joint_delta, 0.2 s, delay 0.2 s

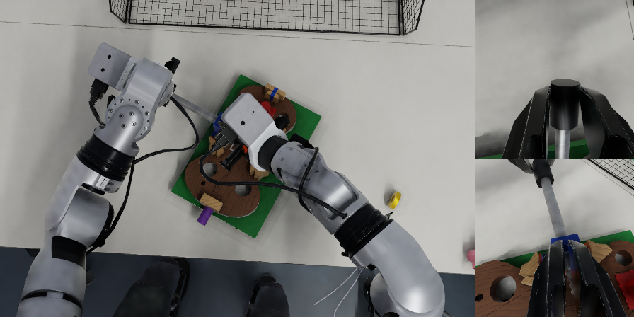R joints -74 -41 67 9 71 25 9, 360 34 97, 42 73 -54, 87 -50 0, 5. L joints -67 26 -21 33 -112 -4 92, 398 155 81, 31 17 -94, 93 -27 25, 22. Camera 144 -33 823, 22 5 -97, 21 -98 0

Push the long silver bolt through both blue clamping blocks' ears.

R500500500500500500500501 L504496480484500480496489
